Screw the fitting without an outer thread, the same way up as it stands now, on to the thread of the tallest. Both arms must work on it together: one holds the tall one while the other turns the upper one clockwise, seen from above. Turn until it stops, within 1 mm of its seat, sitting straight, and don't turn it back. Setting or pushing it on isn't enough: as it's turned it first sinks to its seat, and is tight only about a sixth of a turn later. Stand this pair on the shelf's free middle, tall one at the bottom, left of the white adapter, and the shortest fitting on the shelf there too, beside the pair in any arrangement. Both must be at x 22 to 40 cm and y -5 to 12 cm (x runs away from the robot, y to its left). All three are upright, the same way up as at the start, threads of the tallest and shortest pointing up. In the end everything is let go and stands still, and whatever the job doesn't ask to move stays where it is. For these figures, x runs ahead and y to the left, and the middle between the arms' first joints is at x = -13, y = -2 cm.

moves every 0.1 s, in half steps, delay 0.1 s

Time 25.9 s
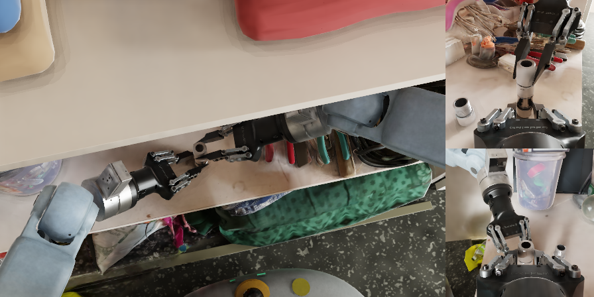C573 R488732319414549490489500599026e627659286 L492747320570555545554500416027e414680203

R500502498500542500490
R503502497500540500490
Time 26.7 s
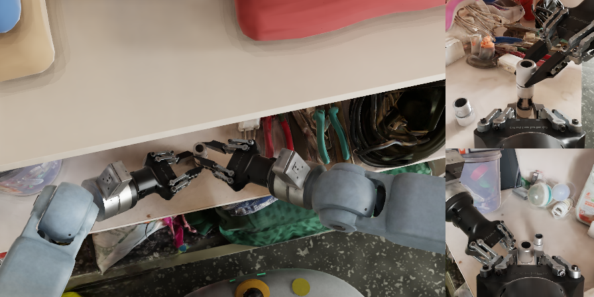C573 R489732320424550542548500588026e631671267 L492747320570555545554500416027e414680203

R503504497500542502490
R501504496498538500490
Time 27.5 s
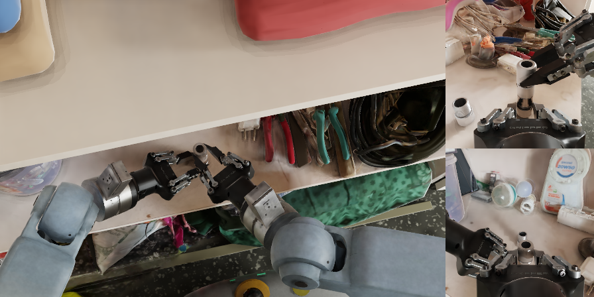C573 R489732321444549567577500564026e620686254 L492747320571555545554500416027e414680203

R499504496
R499504496
R499504496
R499504498
R499504498
R499504498
R500504498
R500504498
R500504498
hold
R500502498500500500521
R500502498500500500521
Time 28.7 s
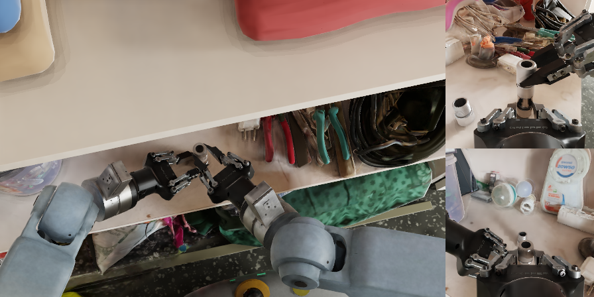C573 R489732321445549567577500564026e620686253 L492747320571555545554500416027e414680203

R500502498500500500518
R501496506502500500507
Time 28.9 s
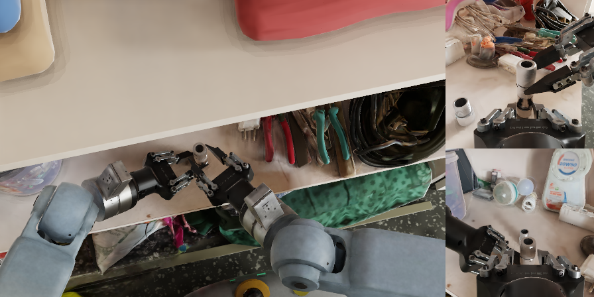C573 R489733319444550566577500564042e620686253 L492747320570555545554500416027e414680203

R501496506
R503496505
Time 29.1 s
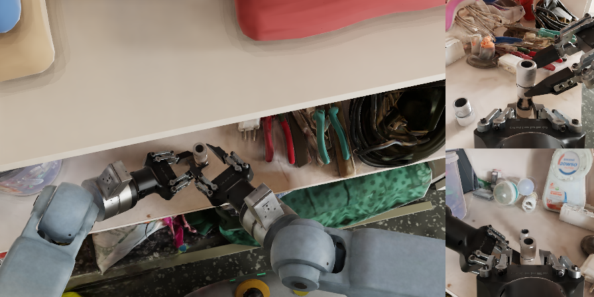C573 R489733320444550566576500564045e620686253 L492747320570555545554500416027e414680203

R503496503
R501496502
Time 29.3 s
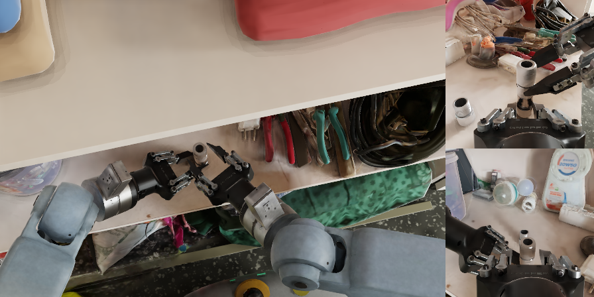C573 R489733320444550566577500564046e620686253 L492747320570555545554500416027e414680203

R500496502500494500510
R500498502500486500510
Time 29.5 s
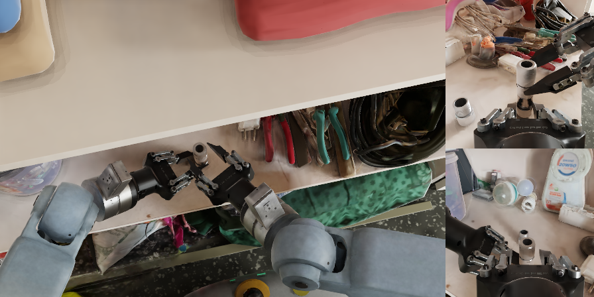C573 R489732320444550566576500565047e621685254 L492747320570555545554500416027e414680203

R502498500500470500507
R500498500500456500500
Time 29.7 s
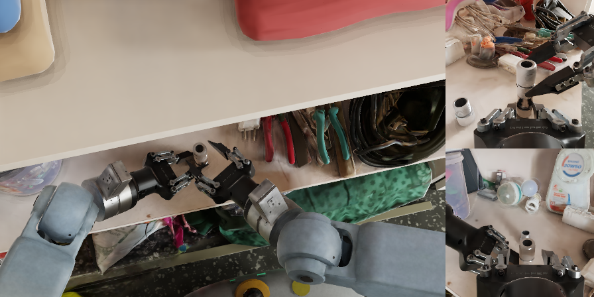C573 R489732319439550561571500571054e624682256 L492747320570555545554500416027e414680203

R505496505502452500500
R504498507500450498500
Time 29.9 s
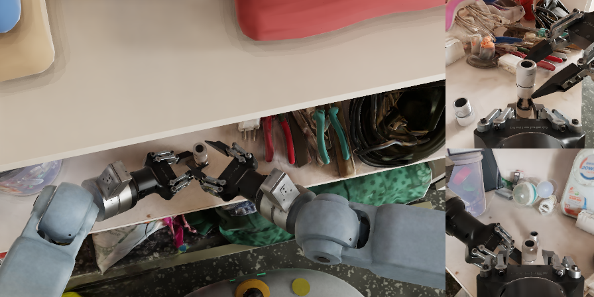C573 R488732319431549553561501579055e628678260 L492747320570555545554500416027e414680203

R507504506500450498500
R506500510502450499500e509464541
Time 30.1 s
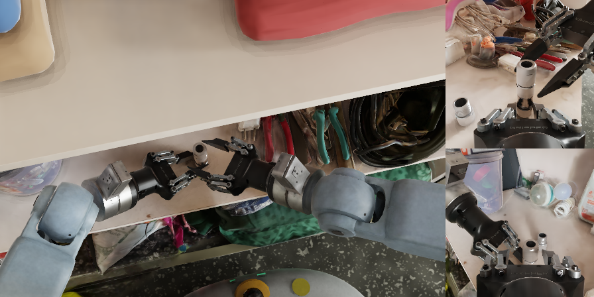C573 R488731318420549535541501591055e632670267 L492747320570555545554500416027e414680203

R508508508503450497500e497476538
R507502514502452499500
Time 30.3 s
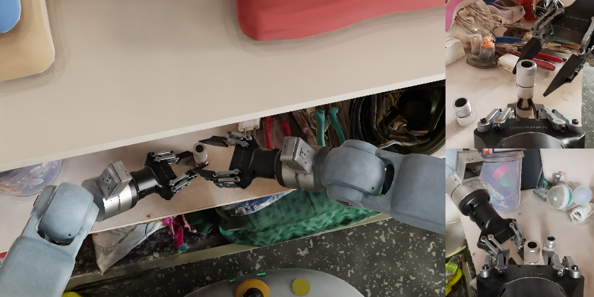C573 R488732317415549519522501598055e633667271 L492747320570555545554500416027e414680203

R508504516502452499500
R506506510500450498500
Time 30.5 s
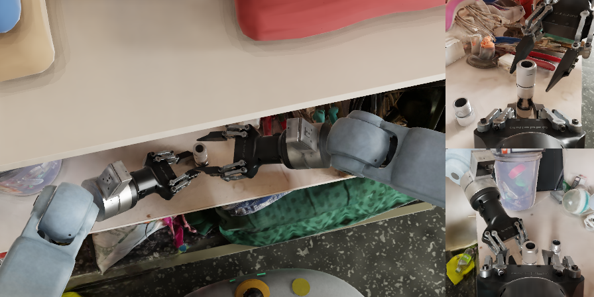C573 R488731317413549503504500600055e631665276 L492747320570555545554500416027e414680203

R505506512500450498500
R505506514500450498500
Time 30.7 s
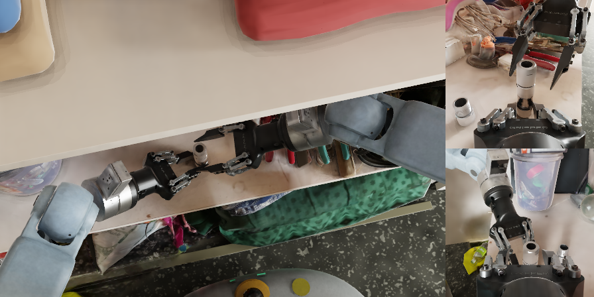C573 R488731316414549486484501599055e627664283 L492747320570555545554500416027e414680203

R505506514500456498500e434508552
R505506514500462498500e434508544
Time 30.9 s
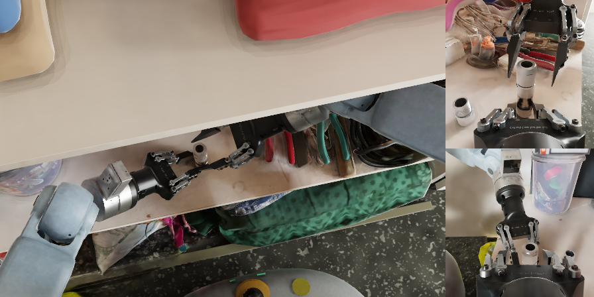C573 R488731316417549474470501595055e622663288 L492747320570555545554500416027e414680203

R502504511500476500491
R501504513502486499491
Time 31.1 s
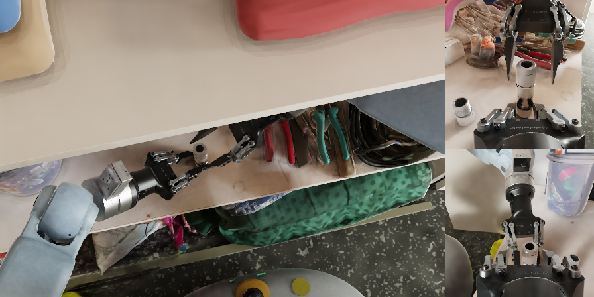C573 R489731317422549460455500589054e614665292 L492747320570555545554500416027e414680203

R503508503500494498493
hold
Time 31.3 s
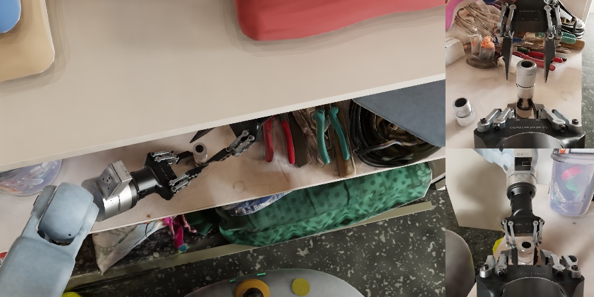C573 R489732317424550458451500587048e612664294 L492747320570555545554500416027e414680203

hold
hold
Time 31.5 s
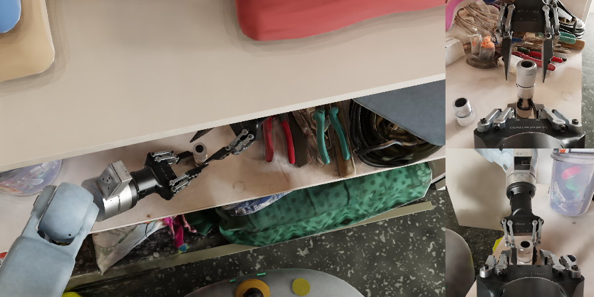C573 R489732318424550458451500587047e611664295 L492747320570555545554500416027e414680203

hold
R500500498500498500473
R500500498500498500473
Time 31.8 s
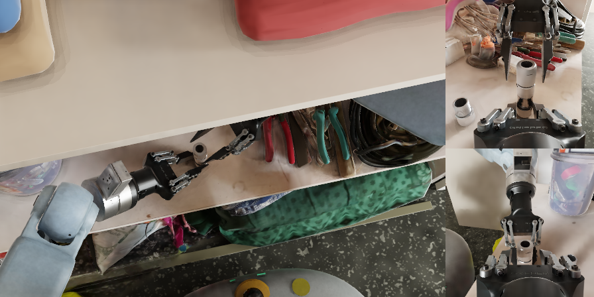C573 R489732318424550458451500587047e611664295 L492747320570555545554500416027e414680203

R500500500500500500481
R500500500500500500494
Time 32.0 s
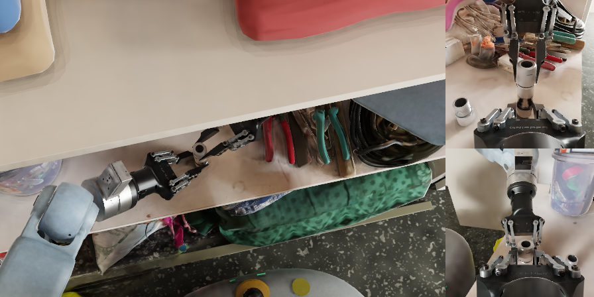C573 R489732317425550457450500587026e611664295 L492747320570555545554500416027e414680203

R500500500500500500494
R500500500500500500494
R500500500500506500504
R498500500500512500500
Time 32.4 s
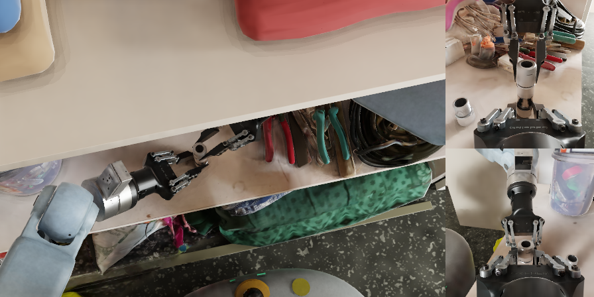C573 R489732318424550458451500587026e612664294 L492747320570555545554500416027e414680203

R498500500500526500500
R498500500500538500500
